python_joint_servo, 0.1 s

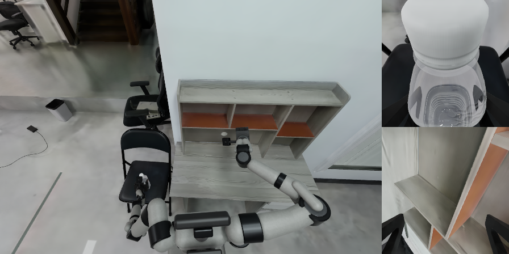R joints -93 82 -77 -134 -14 55 -53, 441 -302 366, 68 -36 -64, 70 6 71, 89. L joints 7 38 -8 -66 33 -16 -12, 471 398 -167, 90 -4 -43, -5 -100 -1, 58. Camera -122 39 1135, 66 -4 -75, -8 -100 -1
right.servo_j([-1.629, 1.433, -1.350, -2.337, -0.251, 0.956, -0.917])
right.gripper.move(0.089)
left.servo_j([0.120, 0.656, -0.132, -1.155, 0.583, -0.274, -0.216])
left.gripper.move(0.058)

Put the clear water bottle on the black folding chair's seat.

left.servo_j([0.120, 0.655, -0.131, -1.154, 0.583, -0.272, -0.216])
left.gripper.move(0.052)
